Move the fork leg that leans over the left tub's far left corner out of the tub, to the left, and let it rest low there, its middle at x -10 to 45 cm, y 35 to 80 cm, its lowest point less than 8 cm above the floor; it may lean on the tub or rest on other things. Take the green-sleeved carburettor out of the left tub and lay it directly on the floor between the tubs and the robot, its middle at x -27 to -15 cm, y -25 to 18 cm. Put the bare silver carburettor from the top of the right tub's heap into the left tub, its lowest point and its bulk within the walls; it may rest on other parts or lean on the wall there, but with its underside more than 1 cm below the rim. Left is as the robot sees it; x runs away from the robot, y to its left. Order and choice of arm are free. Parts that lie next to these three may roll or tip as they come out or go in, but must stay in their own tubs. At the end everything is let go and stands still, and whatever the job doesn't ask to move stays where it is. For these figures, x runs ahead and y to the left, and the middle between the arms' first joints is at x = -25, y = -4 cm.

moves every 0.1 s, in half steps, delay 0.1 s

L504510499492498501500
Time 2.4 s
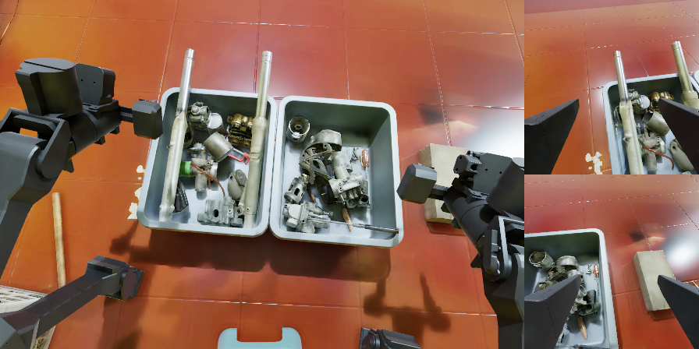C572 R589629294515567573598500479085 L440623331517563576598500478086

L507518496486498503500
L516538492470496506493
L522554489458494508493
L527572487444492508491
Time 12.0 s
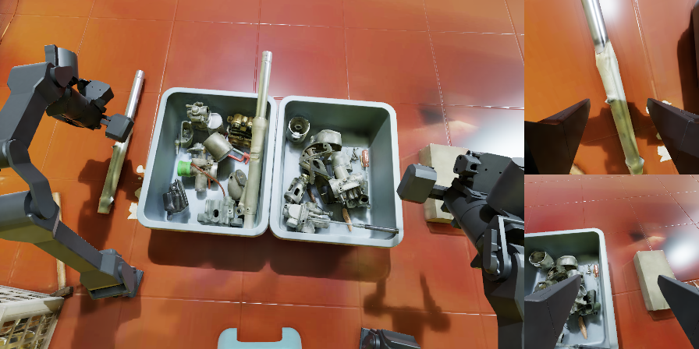C572 R589629294515567573598500479085 L403671337502600509592502460062

L539428478499554504500
L540454480499542504500
L550474479496540506500
L558478477496548506500
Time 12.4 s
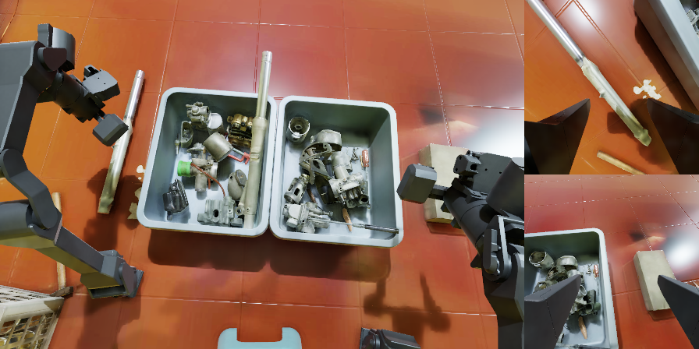C572 R589629294515567573598500479085 L412657333503600508572503431062

L579490465494558506500
L597498457493564504500
L611506453494566506500
L611512453494564506500
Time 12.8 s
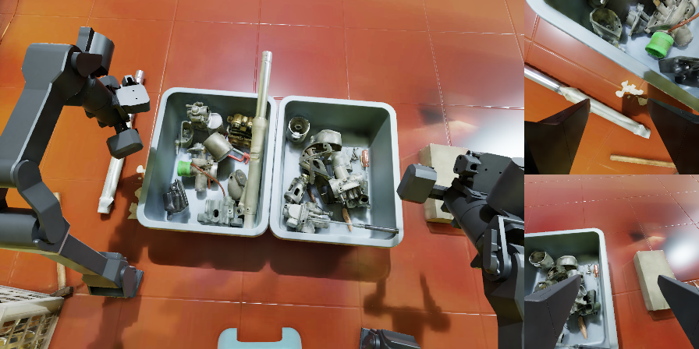C572 R589629294515567573598500479085 L428655326502600503538502408062

L599514456494558506500
L589512462493550504500
L561508473495536504500
L542506482497524503500
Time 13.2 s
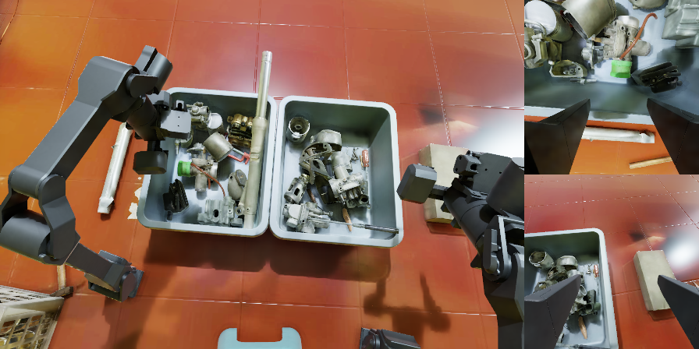C572 R589629294515567573598500479085 L447657317499600498501498400062

L517502494499510503500
L506502498
hold
hold
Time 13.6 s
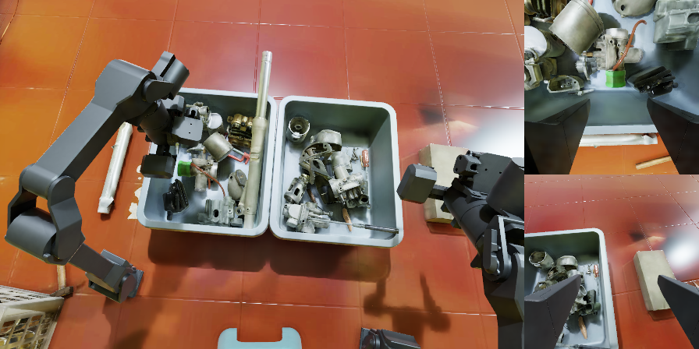C572 R589629294515567573598500479085 L451658316498600497494497400062

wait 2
L500514500
L499530498
L501564497499502498500
L500586500
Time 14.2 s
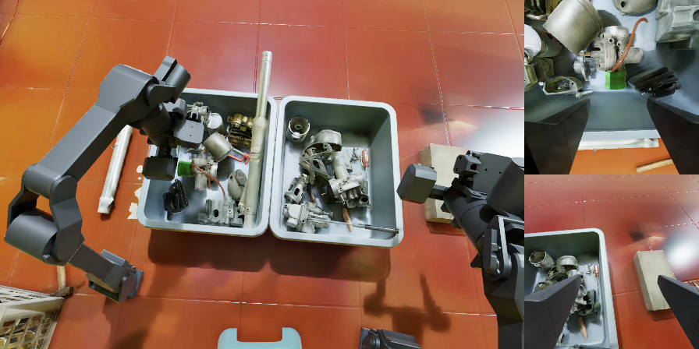C572 R589629294515567573598500479085 L451662316498600497494497400062

L500588500500502500495
L501578502500502500495
L502562499
L502554499
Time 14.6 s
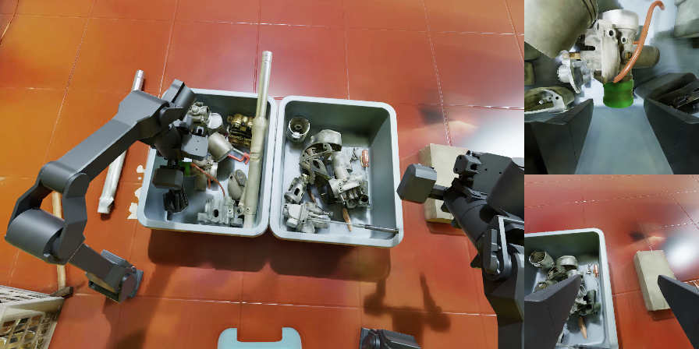C572 R589629294515567573598500479085 L451678315498600497493497400055

L500542500
L500538500
L500522500500500500460
L499508498498500501460
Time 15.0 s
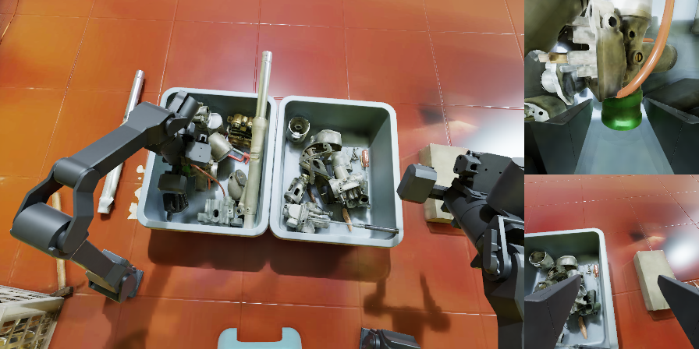C572 R589629294515567573598500479085 L451687315498600497493497400043

L500500500500500500460
L500500500500500500460
L500498500500500500460
L500500500500500500460
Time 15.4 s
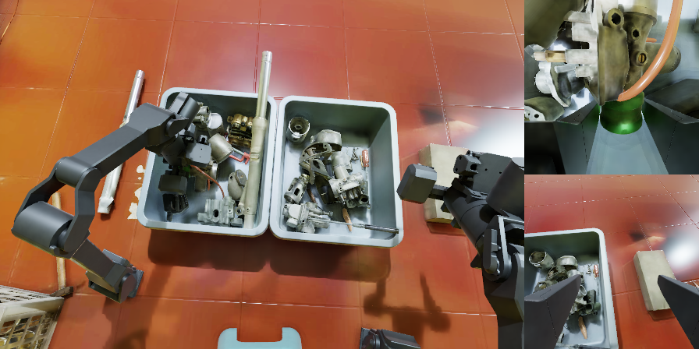C572 R589629294515567573598500479085 L451687315498600497493497400040

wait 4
L499484498
L499470496
L501450496
L500438494
L502430493505500496490
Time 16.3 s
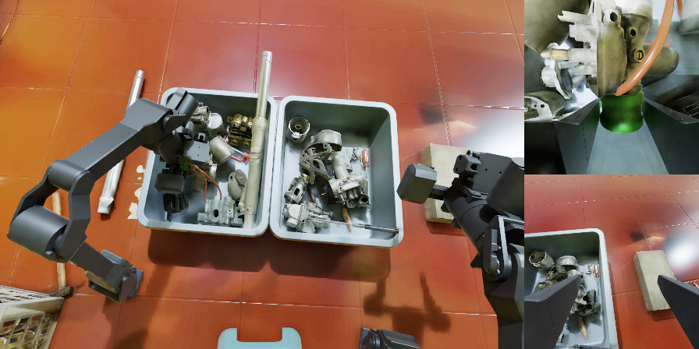C572 R589629294515567573598500479085 L450681314497600496492496400039

L501428491505500496490
L504410486511500494490
L505392484515500493490
L507388483516498492490
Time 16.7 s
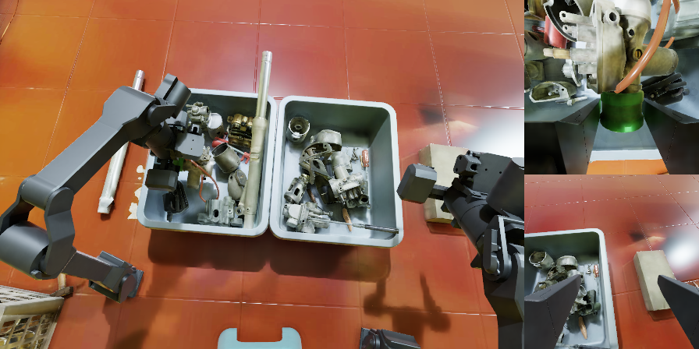C572 R589629294515567573598500479085 L451662311501600503492503400039

L503396484516498492490
L503424489513500494490
L501448491507500496490
L501474496
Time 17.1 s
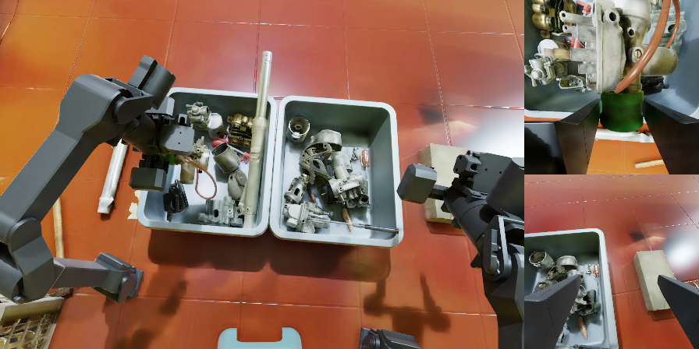C572 R589629294515567573598500479085 L452647309504599510493511401039

L502490499
hold
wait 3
L502496487501500497490
L503498472499502496490
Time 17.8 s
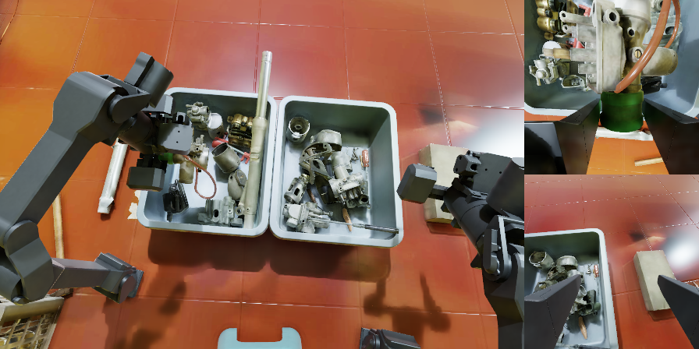C572 R589629294515567573598500479085 L452645309505599511493511401039

L507500439497502492490
L511500414494502489490
L514502390493502485490
L513500382493502485490
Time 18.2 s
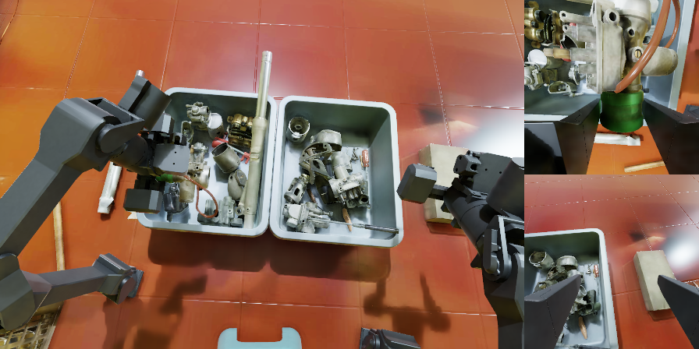C572 R589629294515567573598500479085 L454645293512599509492510401039

L513502375493502485490
L513500375493502485490
L514500377492504484490
L516502377491504484490
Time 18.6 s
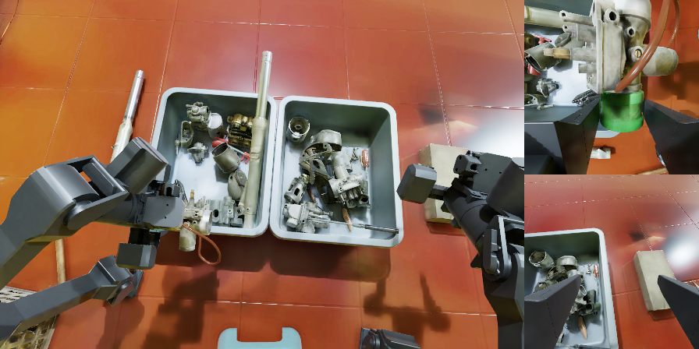C572 R589629294515567573598500479085 L456644271521598505492507401039

L515520386491502484490
L513538392491502484490
L509574425491502497490
L507600451491502509490
